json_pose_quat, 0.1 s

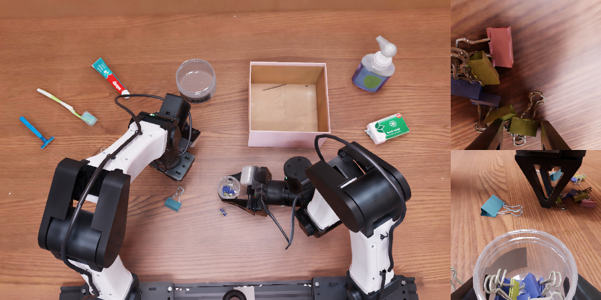R 235 21 31, 17 94 -30, 98 -18 -1, 50. L 292 158 16, -1 0 -100, -51 -86 0, 27. Camera 25 32 908, 33 0 -94, -3 -100 -1
{"right": {"position": [0.235, 0.021, 0.031], "rotation": [0.383, -0.622, -0.514, -0.450], "gripper": 0.050}, "left": {"position": [0.292, 0.158, 0.016], "rotation": [0.001, 0.965, -0.263, -0.007], "gripper": 0.027}}

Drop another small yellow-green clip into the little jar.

{"right": {"gripper": 0.045}, "left": {"position": [0.291, 0.157, 0.015], "rotation": [0.001, 0.966, -0.257, -0.006], "gripper": 0.026}}
